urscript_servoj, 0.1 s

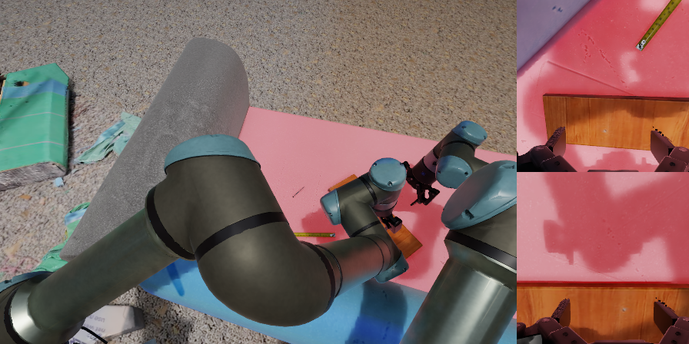R joints 71 -25 70 -122 -85 -158, 712 -379 106, -18 16 -97, -66 -75 0, 87. L joints 38 -28 74 -151 -95 -11, 582 -277 168, 9 -25 -96, 67 73 -13, 88. Camera 196 6 1024, 46 11 -88, 24 -97 0
servoj([1.2356, -0.4436, 1.2175, -2.1220, -1.4782, -2.7501]) # right
rq_move(1) # right
servoj([0.6559, -0.4940, 1.2896, -2.6360, -1.6587, -0.1852]) # left
rq_move(0) # left

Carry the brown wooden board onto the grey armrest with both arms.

servoj([1.2365, -0.4294, 1.2122, -2.1306, -1.4780, -2.7492]) # right
servoj([0.6710, -0.4682, 1.2827, -2.6619, -1.7015, -0.1701]) # left
rq_move(116) # left
